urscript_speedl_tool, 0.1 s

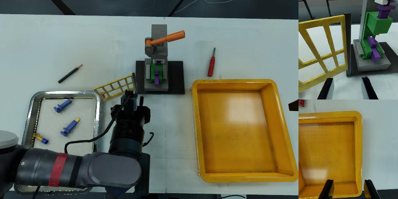R 409 408 104, 4 100 6, 100 -4 -4, 48. L -49 524 155, 5 40 91, 100 2 -7, 45. Camera 612, 1 96 29, 100 -1 0

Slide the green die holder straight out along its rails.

speedl(in_tool([0.000, 0.000, 0.000, 0.00, 0.00, 0.00]), a=5) # right
rq_move(0) # right
speedl(in_tool([0.040, 0.207, 0.098, 0.19, -0.47, -0.13]), a=5) # left
rq_move(12) # left
